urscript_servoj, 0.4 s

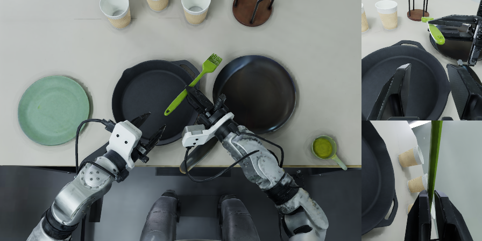R joints -34 -27 33 -7 -30 5 12, 366 12 133, 74 67 -8, 28 -20 94, 6. L joints -16 57 0 -39 -69 47 5, 294 85 146, 73 -59 -35, -61 -79 5, 37. Camera 149 8 865, 20 3 -98, 0 -100 -3
servoj([-0.6016, -0.4774, 0.5824, -0.1148, -0.5305, 0.0898, 0.2103]) # right
rq_move(238) # right
servoj([-0.2741, 0.9903, 0.0077, -0.6771, -1.2066, 0.8123, 0.0835]) # left
rq_move(139) # left

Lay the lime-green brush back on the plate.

servoj([-0.6461, -0.4449, 0.6200, -0.0275, -0.5961, 0.0849, 0.1581]) # right
rq_move(255) # right
servoj([-0.2718, 1.0163, -0.0032, -0.6733, -1.2210, 0.7855, 0.0897]) # left
rq_move(142) # left
